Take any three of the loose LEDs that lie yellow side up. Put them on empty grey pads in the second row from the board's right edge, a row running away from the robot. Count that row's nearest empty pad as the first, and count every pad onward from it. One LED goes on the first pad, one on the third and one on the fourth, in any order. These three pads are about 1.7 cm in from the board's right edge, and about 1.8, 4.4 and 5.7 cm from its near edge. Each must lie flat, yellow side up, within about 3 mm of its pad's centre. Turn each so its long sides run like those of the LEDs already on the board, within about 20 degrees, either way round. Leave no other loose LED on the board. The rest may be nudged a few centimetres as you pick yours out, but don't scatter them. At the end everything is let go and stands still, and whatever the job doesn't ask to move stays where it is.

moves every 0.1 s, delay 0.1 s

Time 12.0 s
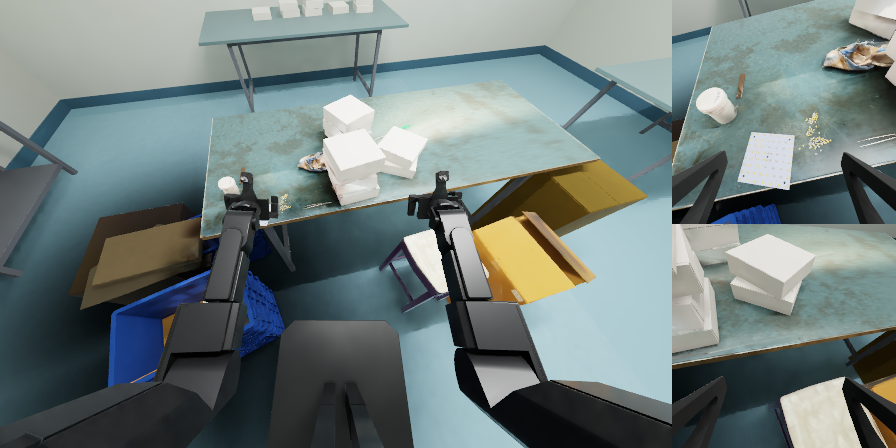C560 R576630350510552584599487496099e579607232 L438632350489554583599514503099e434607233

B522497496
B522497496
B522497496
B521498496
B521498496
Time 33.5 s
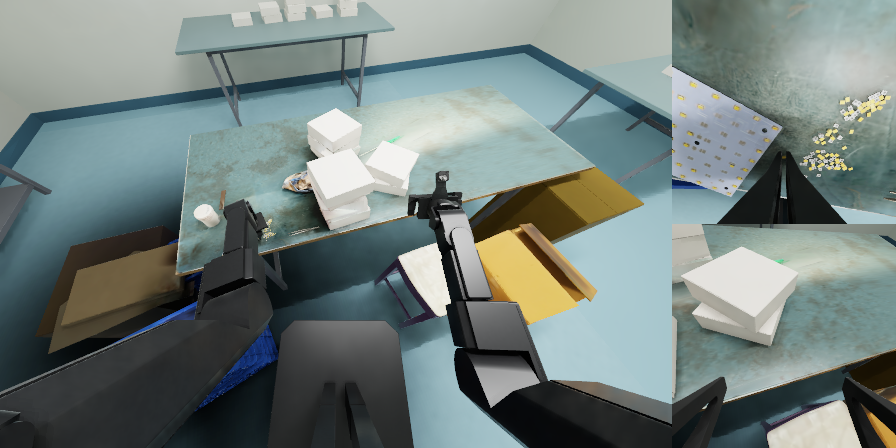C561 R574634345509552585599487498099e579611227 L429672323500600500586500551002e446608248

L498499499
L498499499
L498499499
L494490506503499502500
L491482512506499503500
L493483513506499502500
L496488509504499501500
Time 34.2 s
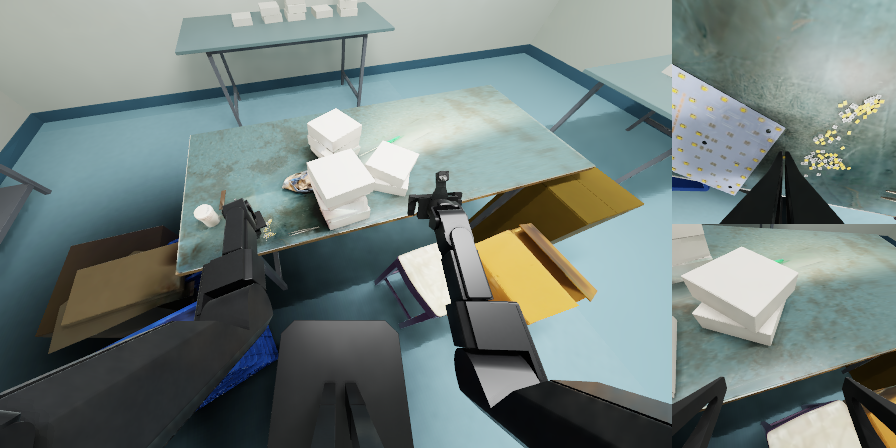C561 R574634345509552585599487498099e579611227 L428669325498600504586500551002e446608247

L498494505
L498495505
L498495505
L498495505
L498495505
L499496503
L499498502
hold
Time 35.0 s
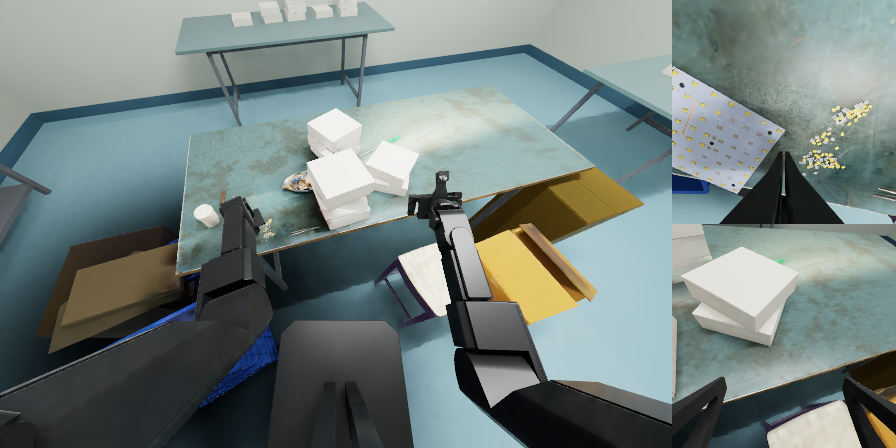C561 R574634345509552585599487498099e579611227 L427668325498600505586499552002e445608247

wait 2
L499500498499508500500
L498499496499516500500
L492497495499518501500
L487499491498518502500
L489501490498518502500
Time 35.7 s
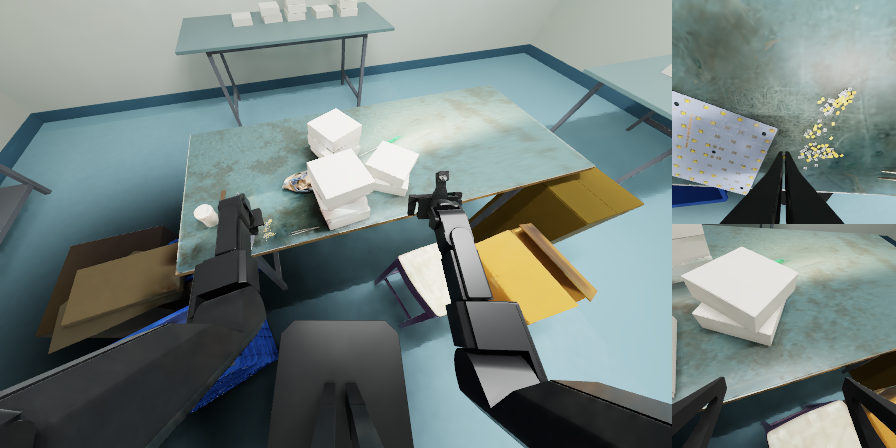C561 R574634345509552585599487498099e579611227 L427667325500600504597499526002e440608245

L491500491499518502500
L491499491499518502500
L490499490498518502500
L490500491498518502500
L491500492498518502500
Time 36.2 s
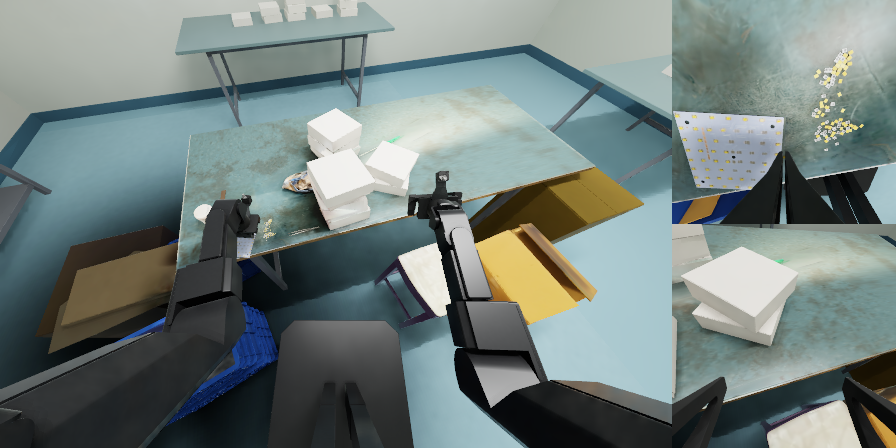C561 R574634345509552585599487498099e579611227 L424666322501600502600500493002e432607243

L492501492498518501500
L492502492498518501500
L491506492498510502500
L492509493498503501500
L495513492
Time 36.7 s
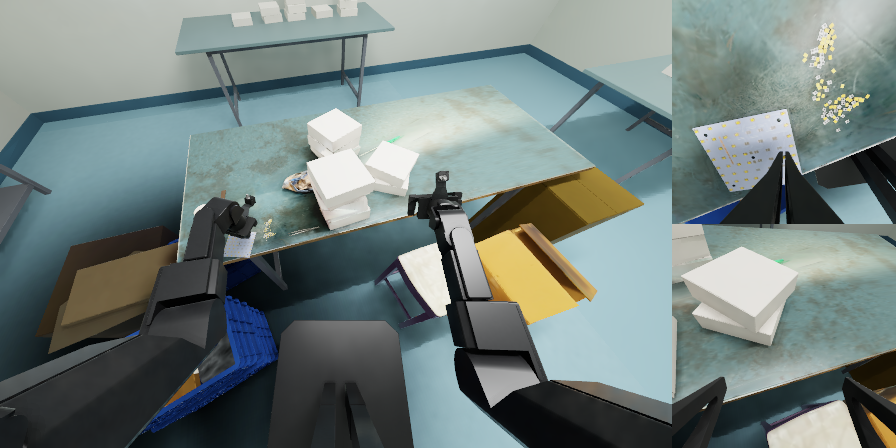C561 R574634345509552585599487498099e579611227 L422665322500600503597501474002e426605242

L494513492497500501500
L495509494
L497506495
L497504495
L497504495
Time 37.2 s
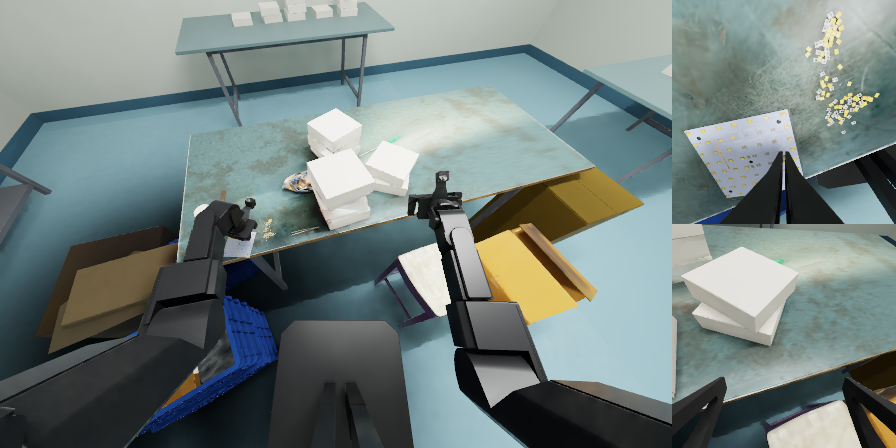C561 R574634345509552585599487498099e579611227 L422668320500600501596500474002e425605242

L497504496
L497504496
L497504496
L497502497
L499501498
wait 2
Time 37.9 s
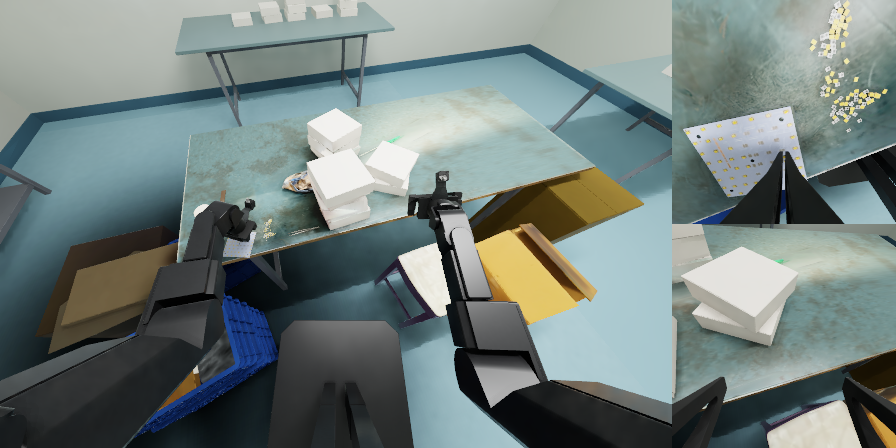C561 R574634345509552585599487498099e579611227 L421668320500600501596501474002e425605242

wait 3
L499504498
L498506497
L497507495
L497507495
L497506497
L498503498
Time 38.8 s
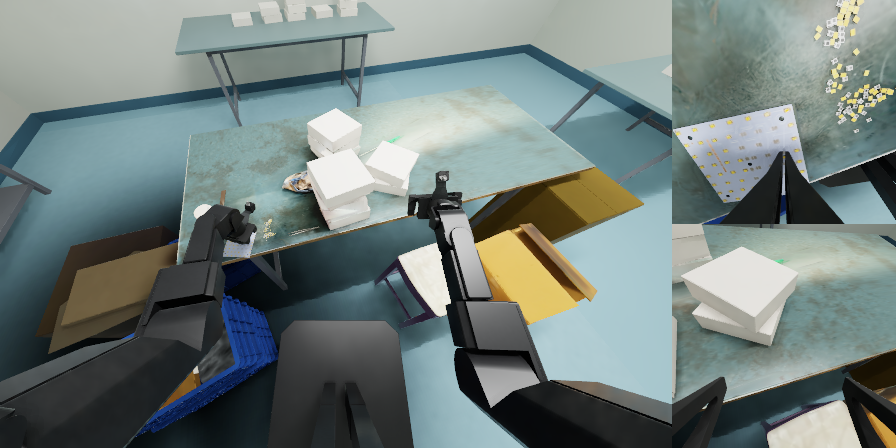C561 R574634345509552585599487498099e579611227 L421671318500600500596500474002e424605242

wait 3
L499499502
L499498504
L499498504
L500498503
hold
L500499502
L500499502
L500499502
hold
L500499502
L500498503
L500498503
L500498503
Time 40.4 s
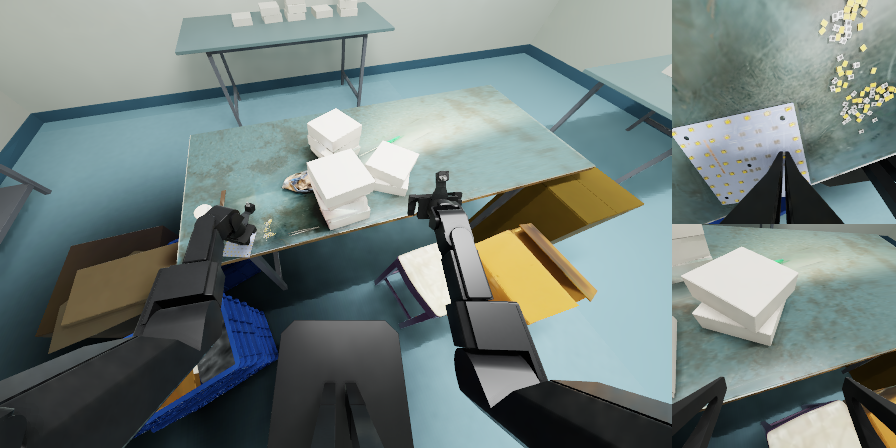C561 R574634345509552585599487498099e579611227 L420672318500600500597500474002e424605242

L500498503
L500499502
L500498502
L500499502
L500499502
L500499502
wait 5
L500500500500500500507
L500500500500500500507
L500500500500500500506
hold
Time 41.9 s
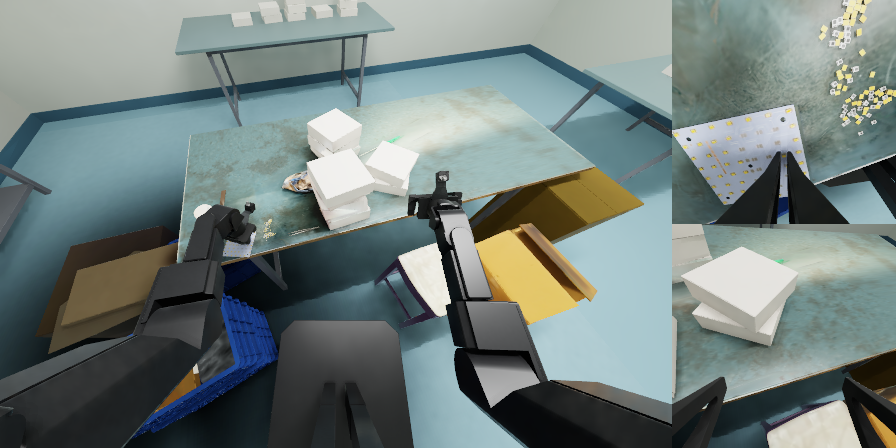C561 R574634345509552585599487498099e579611227 L420671319500600500597500474006e424604243

hold
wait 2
L500493505502501500500
L500487511505501501500
L505487516504508501500
L511489518502516500500
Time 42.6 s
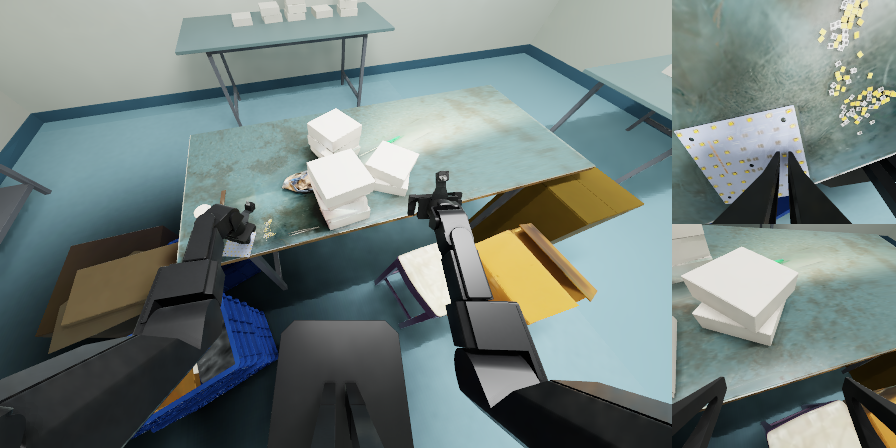C561 R574634345509552585599487498099e579611227 L421670320499600501595501469007e423603244

L515493520501518500500
L515498516499518501500
L517502512498518501500
L519502514498518500500
L517501515498517500500
